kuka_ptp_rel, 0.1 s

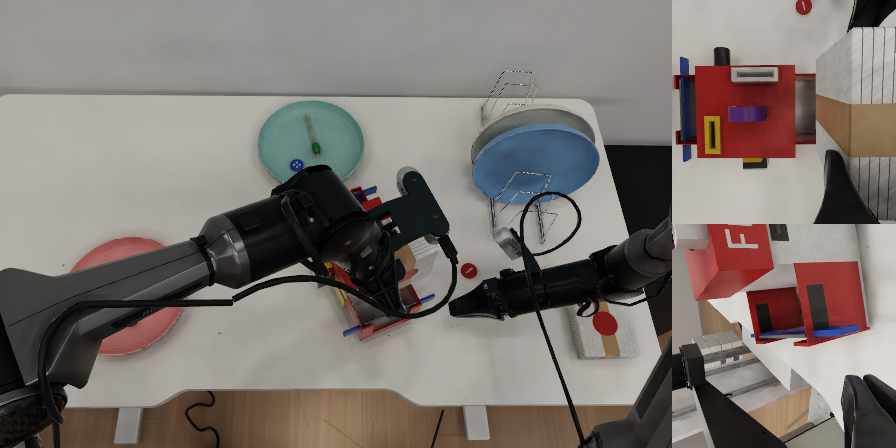R joints -19 131 -44 66 62 -86, 243 -203 77, -6 85 -52, 3 -52 -85, 3. L joints -57 106 -86 0 53 9, 239 -69 254, 15 -30 -94, -91 -41 -2, 28. Camera -2 1 854, 44 -2 -90, -1 -100 2

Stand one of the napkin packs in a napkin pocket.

R: PTP_REL {A1 -0.03, A2 0.04, A3 -0.10, A4 -0.05, A5 0.02, A6 0.04}
R: GRIP(1.8)
L: PTP_REL {A1 -0.09, A2 1.16, A3 0.35, A4 0.33, A5 -0.61, A6 -0.45}
L: GRIP(22.4)
